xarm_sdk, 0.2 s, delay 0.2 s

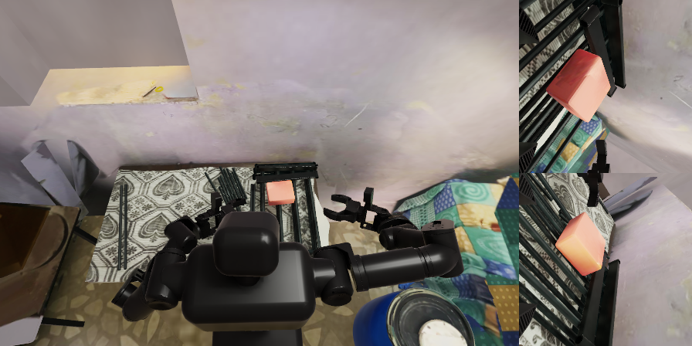R 353 -306 160, 46 85 -26, 75 -53 -39, 94. L 351 -8 148, 45 -86 -26, -76 -52 39, 94. Camera -145 -37 1249, 51 0 -86, -2 -100 -2
right.set_servo_cartesian([353.3, -305.9, 159.7, -124.0, -62.0, 2.2])
right.set_gripper_position(850)
left.set_servo_cartesian([350.9, -8.2, 147.6, 123.9, -62.2, -3.2])
left.set_gripper_position(850)

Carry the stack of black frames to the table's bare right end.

finish()
